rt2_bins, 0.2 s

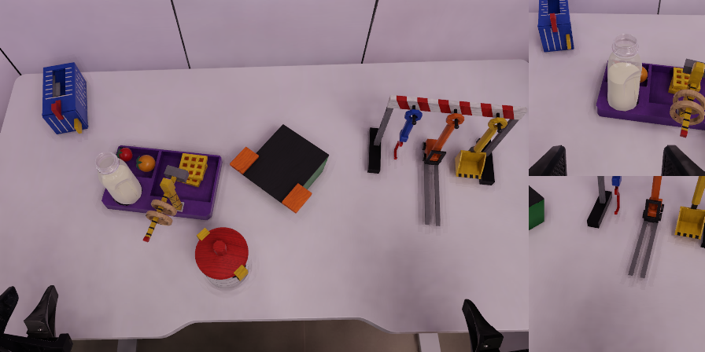R 97 -284 261, 86 12 -50, 12 -99 -3, 99. L 113 315 276, 88 1 -48, 1 -100 0, 44. Camera -6 7 850, 44 2 -90, -1 -100 -3

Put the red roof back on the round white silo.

1 128 128 128 128 128 128 0 128 128 128 128 128 128 140
